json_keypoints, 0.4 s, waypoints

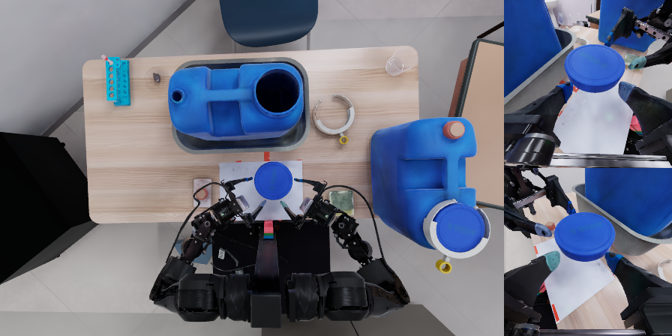R 203 -66 157, 51 78 -35, 84 -53 3, 75. L 209 31 158, 47 -81 -35, -87 -49 -3, 75. Camera 304 0 1214, -2 5 -100, -3 -100 -4
{"right": {"points": [141.9, -159.7, 199.8, 163.1, -40.4, 155.6, 243.2, -91.1, 158.8]}, "left": {"points": [152.7, 128.6, 200.7, 167.1, 8.0, 156.9, 250.1, 54.6, 159.5]}}

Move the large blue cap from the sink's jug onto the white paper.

{"right": {"points": [128.3, -155.5, 151.3, 147.6, -35.8, 107.6, 227.6, -84.7, 109.6]}, "left": {"points": [139.2, 122.6, 150.0, 149.4, 0.9, 108.9, 233.1, 44.3, 109.4]}}
